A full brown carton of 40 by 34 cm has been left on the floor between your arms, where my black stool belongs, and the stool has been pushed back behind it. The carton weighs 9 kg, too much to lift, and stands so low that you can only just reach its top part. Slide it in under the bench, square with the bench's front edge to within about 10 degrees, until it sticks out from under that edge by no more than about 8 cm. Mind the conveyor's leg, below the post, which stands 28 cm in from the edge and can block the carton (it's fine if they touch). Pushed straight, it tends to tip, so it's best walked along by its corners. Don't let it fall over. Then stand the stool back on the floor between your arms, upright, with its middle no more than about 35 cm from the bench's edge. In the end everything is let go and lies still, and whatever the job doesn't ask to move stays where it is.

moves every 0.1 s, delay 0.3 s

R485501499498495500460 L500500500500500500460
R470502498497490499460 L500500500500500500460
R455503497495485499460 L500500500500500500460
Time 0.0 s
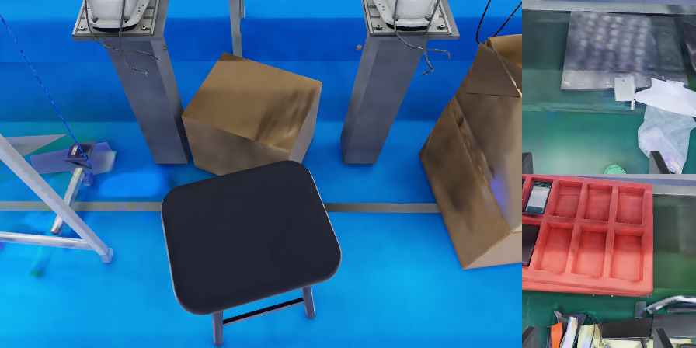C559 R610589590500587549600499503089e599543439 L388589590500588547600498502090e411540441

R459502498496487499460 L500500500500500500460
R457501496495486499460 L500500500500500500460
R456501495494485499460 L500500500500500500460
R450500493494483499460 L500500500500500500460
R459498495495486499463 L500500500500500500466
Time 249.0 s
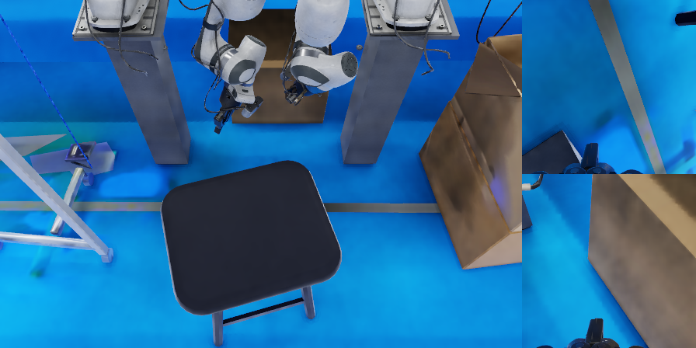C559 R521775496456579543557487581000e545613440 L458796466459585466472453416000e477625484

L484480454511456519500e488483456
L487481455510456519500e486483457
L490482457509457518500e485483458
L493483460509458518500e483484459
L495484462507460517500e482484460
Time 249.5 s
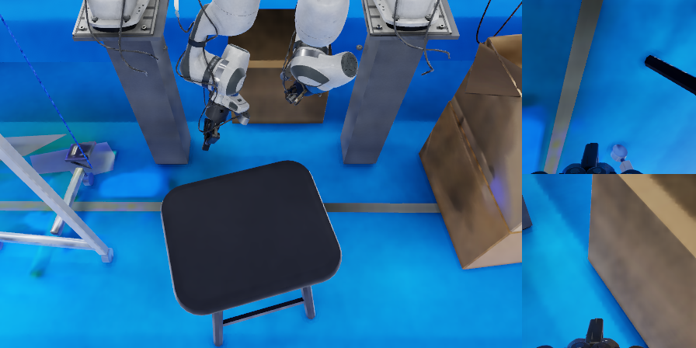C559 R521775496456579543557487581000e545613440 L450791444466580452535463414000e473623470

L497485465506462516500e481484462
L499486468505463515500e481484464
L501486471504465514500e481485466
L503487474503467513500e481485468
L504487478502470512500e481485469
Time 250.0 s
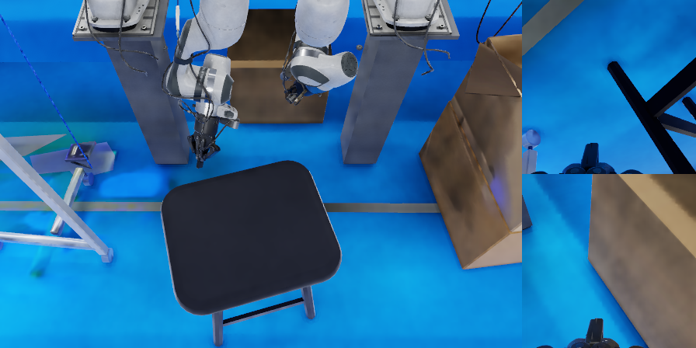C559 R521775496456579543557487581000e545613440 L448788425480578440581479446000e467621458

L504488482501473510500e481485471
L504488486501476509500e482486474
L504489489501479508500e483486476
L503489492501482508500e485487479
L503489496500485507500e486487481
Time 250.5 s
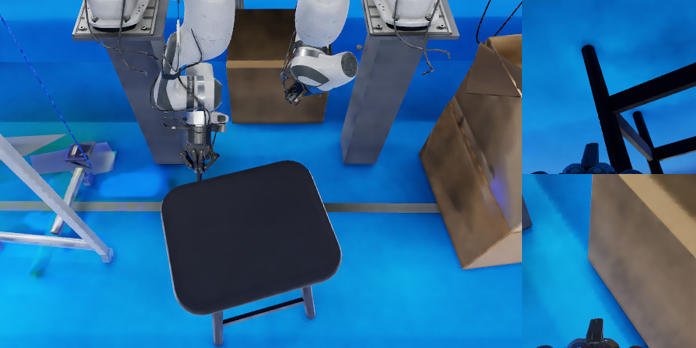C559 R521775496456579543557487581000e545613440 L450786412497576435598491485000e461620450

L502490499500489505500e488488484
L500491503501493504500e490489486
L499493506502497503500e493489489
L498493507502499503500
L499493507
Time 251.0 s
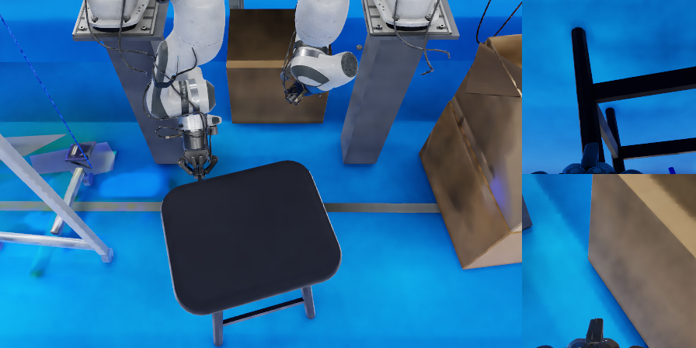C559 R521775496456579543557487581000e545613440 L451784407506574434600497507000e458619446

L498493507
L498493507
L497494506
L497495503
L497497501
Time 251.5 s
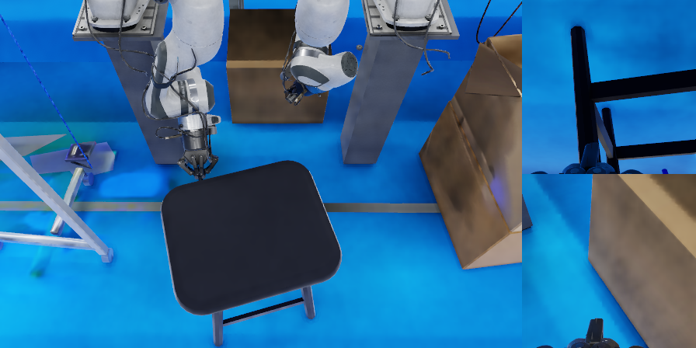C559 R521775496456579543557487581000e545613440 L452784407507575434600499510000e457618445

L498499500
hold
hold
L501502501
hold
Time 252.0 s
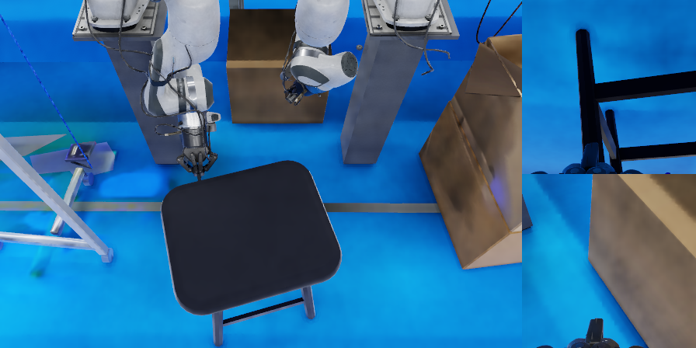C559 R521775496456579543557487581000e545613440 L451782408505576435600500509000e456616443

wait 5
Re500500500
R501500500499502502500e500500500
R502500500498506503500e499500501
R503501501497510504500e498500502
R505502501496515506500e497501503
R506503502494520507500e495501504
R507504501493524509500e494502506
R507506500492527510500e493502507
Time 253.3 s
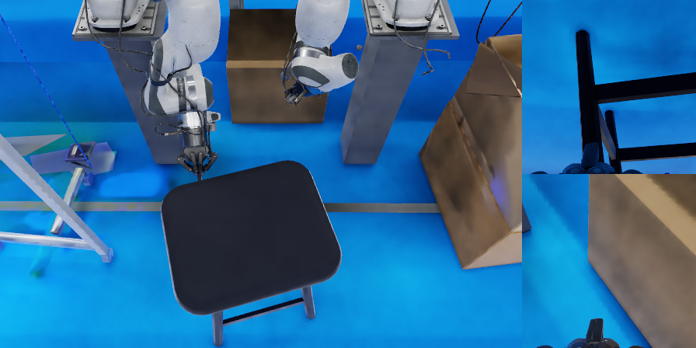C559 R521775495456578544561490579000e545613441 L451782409506576435600500509000e456616443

R508507499491531512500e492503508
R510508498491534513500e491503509
R511509498490538515500e490504510
R513510497490541516500e490504510
R514511496490543518500e490505511
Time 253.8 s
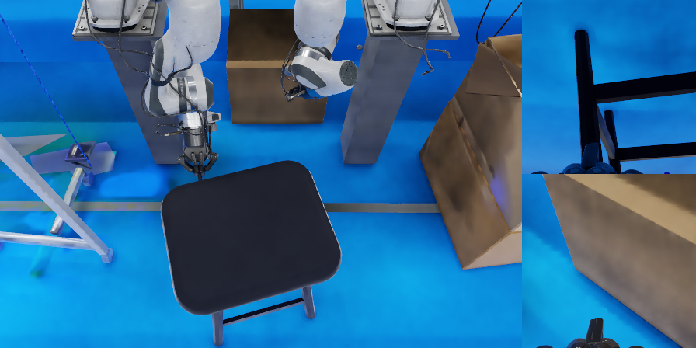C559 R524776496461577551582503557000e544613442 L451783408506576435600500509000e456616443

R515512495490546519500e490506512
R517513494491549520500e489506513
R518514492491551521500e489507513
R519515490492553522500e489508514
R519515488493556523500e489508515
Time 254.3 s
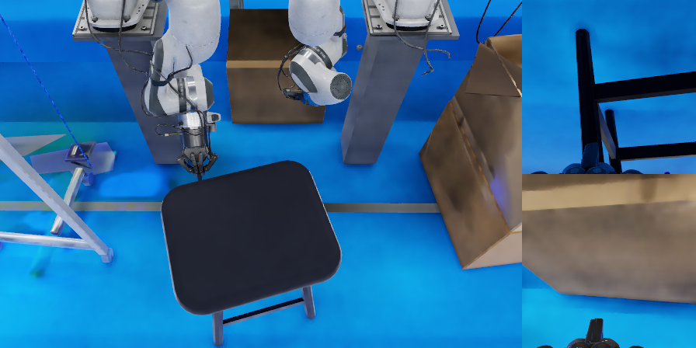C559 R529778494474576560596526508000e540614445 L451783408506576435600500509000e456616443

R520516486494558524500e489509515
R519516483496560524500e489509516
R519516480497561525500e490509516
R519516477499563525500e490510516
R518516474501565524500e490510517
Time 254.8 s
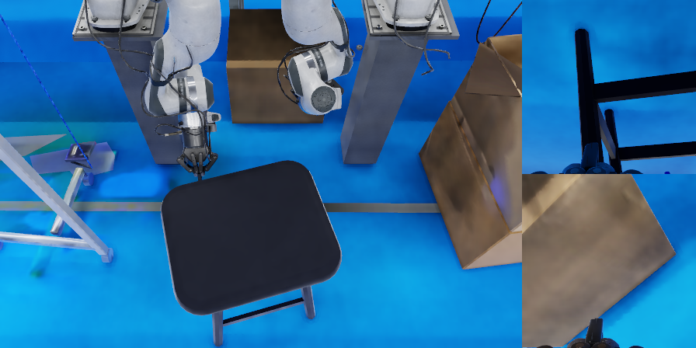C559 R536781491497576565569549446000e536614450 L451783408506576435600500509000e456616443

R517516472502566524500e490510517
R514516469504567523500e490510518
R512515467506568522500e490510518
R509515464508570521500e491510519
R506515461510570519500e491510519
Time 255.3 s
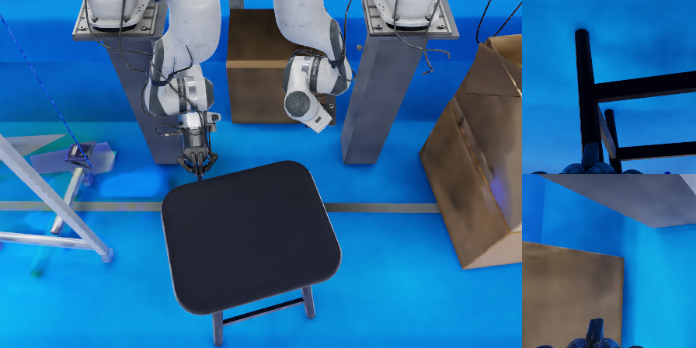C559 R544783483524578557495560420000e533615455 L451783408506576435600500509000e456616443

R502514459511571517500e492511519
R499514458513571515500e492511518
R495513458514571513500e493511518
R492512458515570510500e494511518
R488511458516570508500e494511518
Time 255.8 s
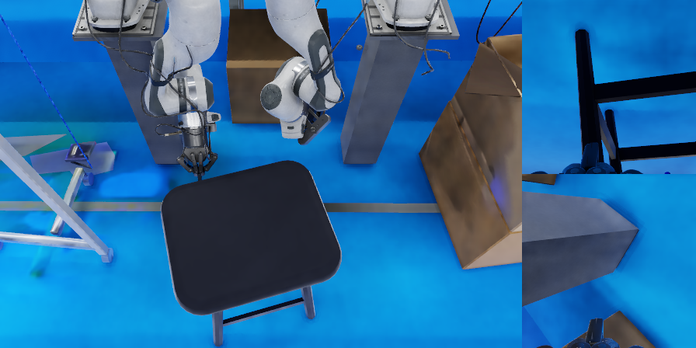C559 R548785469548581534427558465000e529616461 L451783408506576435600500509000e456616443

R485510459517569505500e494510518
R481509461517569502500e495510518
R478509463517568500500e495510517
R475508465517567498500e496510517
R473507467516565495500e496510516
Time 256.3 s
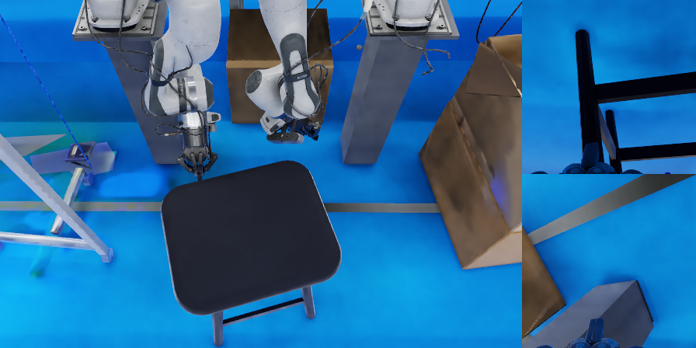C559 R546786454558582502427551545000e526617467 L451783408506576435600500509000e456616443

R471506469515563493500e497510515
R469506472515561491500e498510515
R469506475514559489500e498510514
R468506478513557488500e498510514
R468505482511555487500e499510513
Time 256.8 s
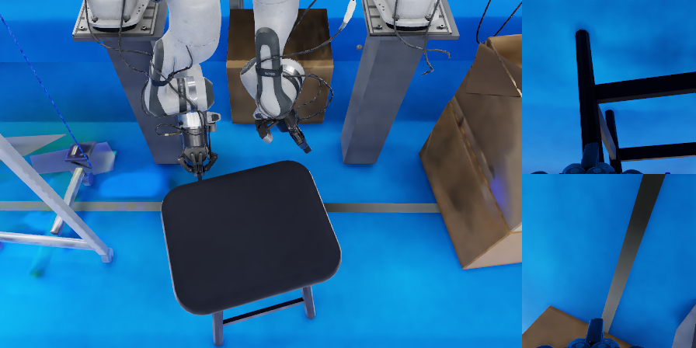C559 R537785439551580470489541590000e523618473 L451783408506576435600500509000e456616443

R469505485510552487500e499510512
R470505488509549486500e499509512
R471505490508546486500e500509511
R473506492507543486500e500509510
R474506494507539486500e501509508
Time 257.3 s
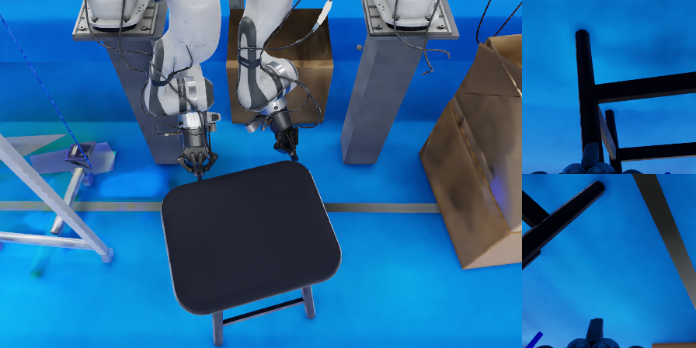C559 R526783430536578448555528579000e522619479 L451783408506576435600500509000e456616443

R477507496506536486500e501509507
R479507498505532487500e501509506
R482508500505529489500e502508505
R486508502504525490500e502508504
R489509503504521491500e502508503
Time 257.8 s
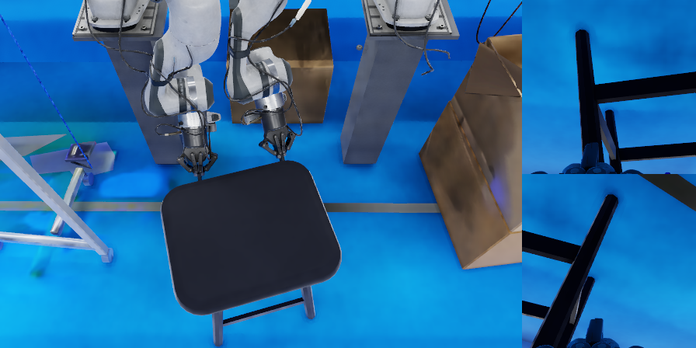C559 R516781425520575437589513544000e521619483 L451783408506576435600500509000e456616443

R492509504504516492500e502508502
R495509505504512494500e502507501
R498510505504508496500e503507499
R500510506504506497500
R502511506504504497500
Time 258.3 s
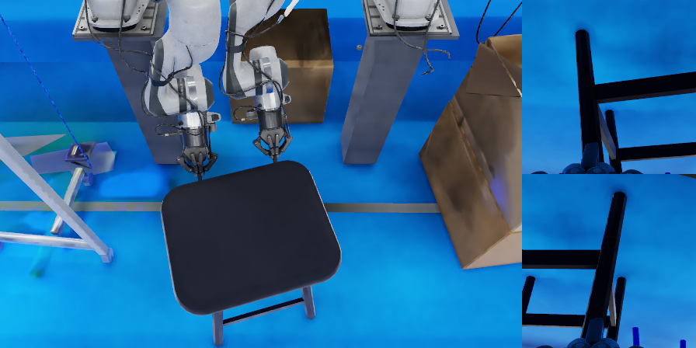C559 R510780423511574433598504521000e520620485 L451783408506576435600500509000e456616443

R502511507504504497500
R502511507504503498500
R502510506503502498500
R501507503
R501504501
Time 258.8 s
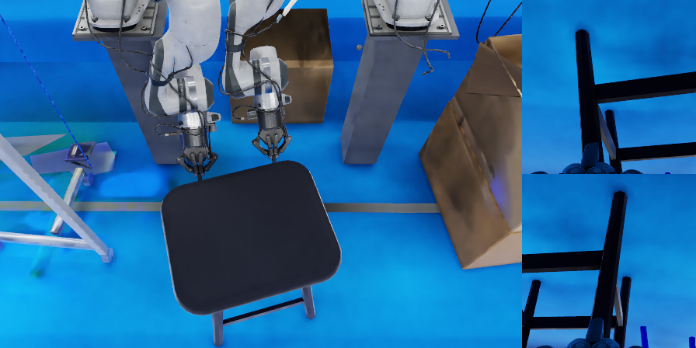C559 R510781424510574434599501516000e520620485 L451783408506576435600500509000e456616443

hold
hold
hold
hold
hold
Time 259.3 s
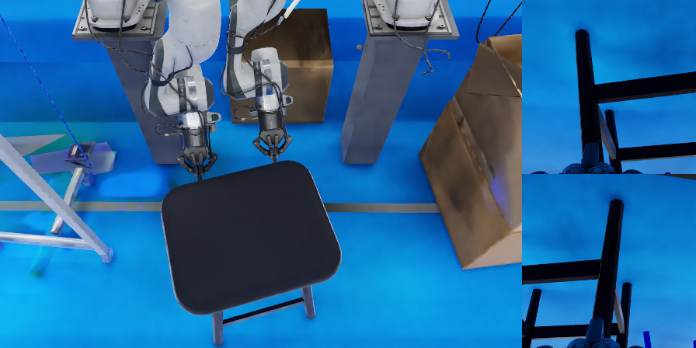C559 R510783425510575435599500514000e521622485 L451783408506576435600500509000e456616443

hold
hold
R500499502
R499499502
R499499502
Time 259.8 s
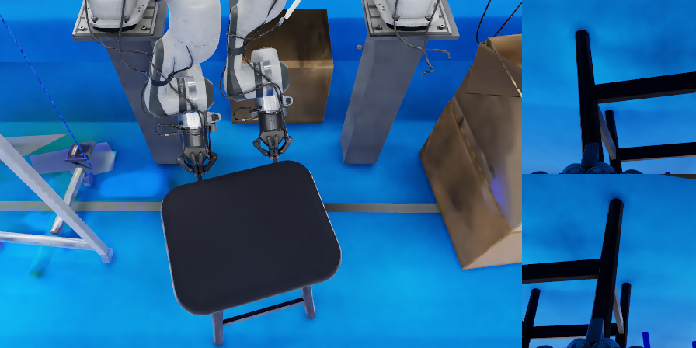C559 R510783424510575435599500515000e521622484 L451783408506576435600500509000e456616443

R500499497501500500540 L500500496500500500540
R500499493500500500540 L500500491500500500540
R501499483500500500540 L500500482500500500540
R501498474500500500540e506500478 L500500475500500500540
R501499462500500500540e510502470 L499500464500500500540
R502500453501501500540 L499501457501500499540e489505493
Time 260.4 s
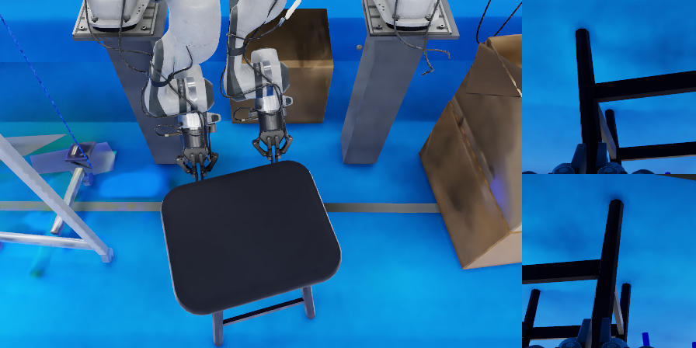C559 R510783424510576435599500515016e521622483 L451783407505576435600500509018e456616443

R501501463501501501540 L498502466501500499540e491505494
R501502462501501501540 L498503464501500499537
R501503463500502501531 L500505465501500499527
R499504470499503500522e514508477 L500507471501500499518
R500506471499503500513e516509476 L500508471501501499508
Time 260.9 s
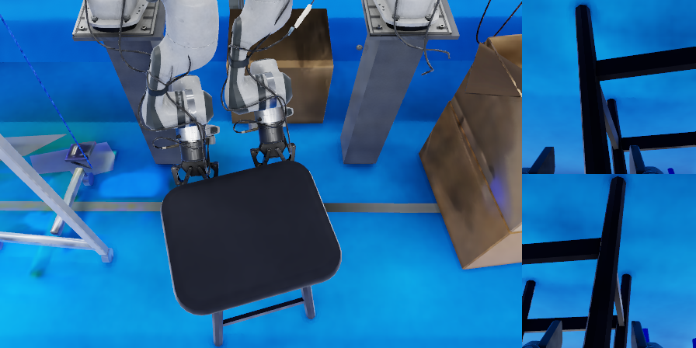C559 R511782411511576436599499517062e524622474 L451781394505575435600501509067e455616442

R501506474 L499510474
R502506474 L500511476
R501505479 L499511481
R499505484 L499511484
R498506488e511507487 L499511487
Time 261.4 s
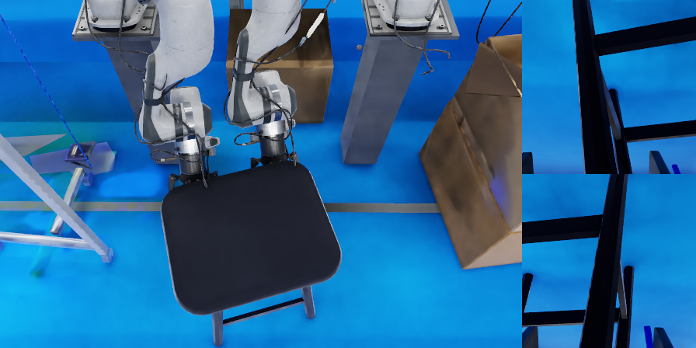C559 R512781400511576436599499516089e528623466 L452780383505576435600499507089e452617440

R498506490e511506487 L499511488
R499505490 L499510489
R501504490 L498510491
R500504490 L498509491
R500504491 L498509491
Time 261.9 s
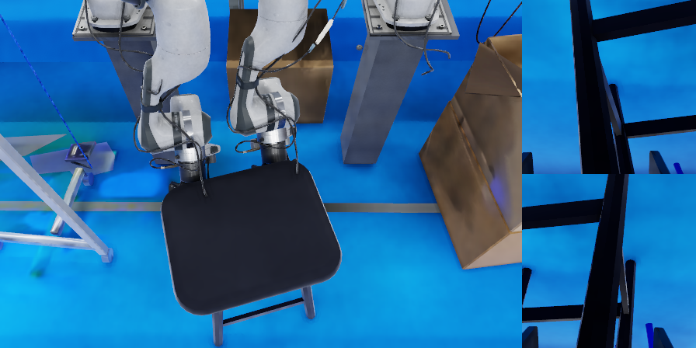C559 R512782394511576436599499516089e532624461 L452780377505576435600499507089e450619439

R499504494e509505491 L498509492
R499505497499502500460e508504492 L498509495500498501460
R499505498499501500460 L497509497500498501460
R500503498499501500460 L497509499500498501460
R499502499498501500460 L497508500500498501460
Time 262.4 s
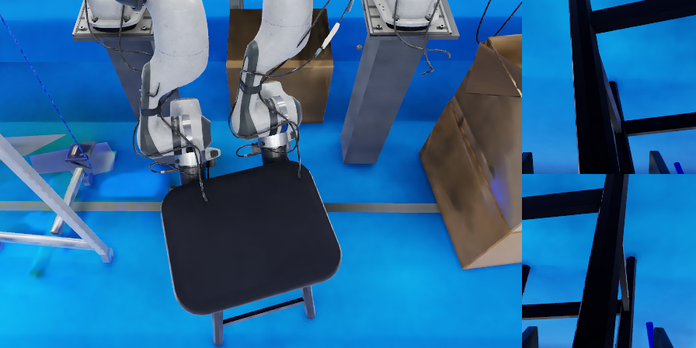C559 R513782391510576436599499515088e534624458 L453780374505576435600499507088e448620438

R498502500498502500460 L497508500500499501460
R498502501498501500460 L498507500500499501460
R499503500499500501460 L498505500500500500460
R500502500499500501463 L494504500500501500465
R501502499500500501466 L493504499500501500465
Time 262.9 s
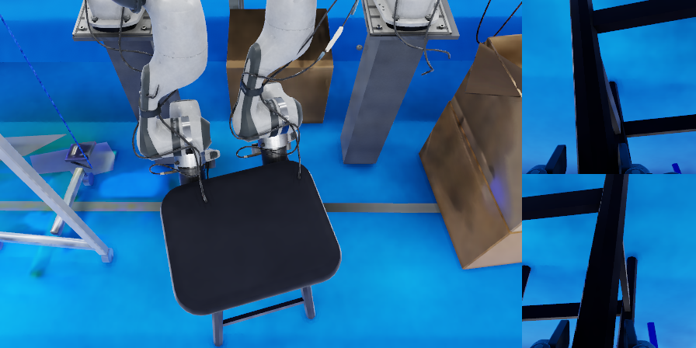C559 R513782390510576436599499515042e535625456 L453781373506576435600500509040e448621438

R501502499500500501466 L493504499500501500465
R501502499500500501466 L493504499
L493504499
L493504499
L493504499
L493504499
L493504499
L493504499
L493504499
L493504499
L493504499
L493504499
L493504499
L493504499
L493504499
L493504499
L493504499
L493504499
L493504499
R501498499 L496499499
R501494499 L499494499
R501490500 L499490500
R501486501 L499486501
R503486507 L500486507
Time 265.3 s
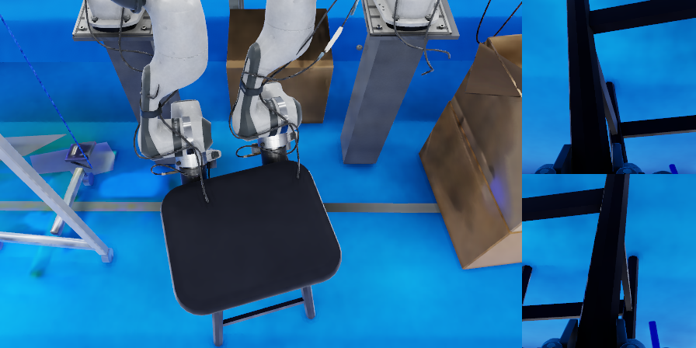C559 R512782390510576436599499514034e535625456 L454782374506576435600500509035e448621439

R504486512e492479498 L501487512
R506486525e487475502 L504487524
R509486536 L507487534
R512486548500496500490 L511487544
R516486556501496500490 L514487552
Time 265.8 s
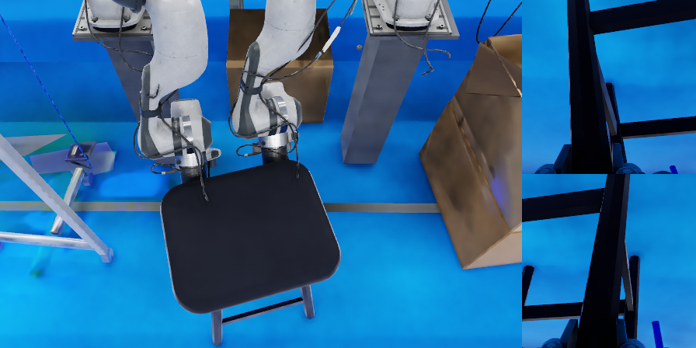C559 R512782391508576435599500512034e535624457 L453782375506577436600500509035e448620439

R517486554501496500490 L516487550
R500500500500500500490 L500500500500500500490
R500500500 L500500500
R500500497 L501500496
L502500497
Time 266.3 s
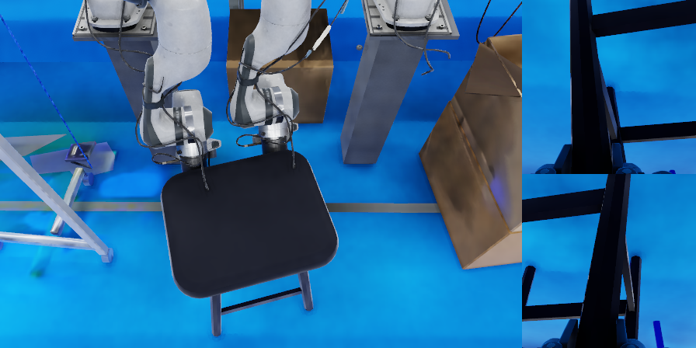C559 R512782399507575434599500511034e533622458 L453781383505577436600501509035e450618439

L502499499
hold
R500500502
R500500502
R500496503 L501495502
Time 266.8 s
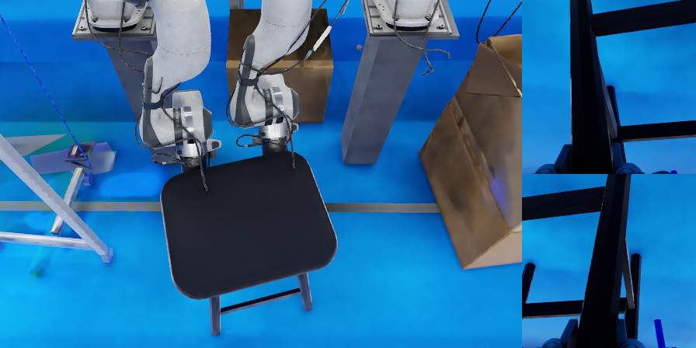C559 R512782398507574434599500511034e533623458 L453782382505577436600501509035e450618439

R501492504 L502491503
R501488507501500500490 L502487505
R501485509 L502484508
R502482513 L503481512
R504479516 L505478515
R506477520e487470504 L507476519
R507476522e486469504 L508475521
R509476525 L509475525498502499490
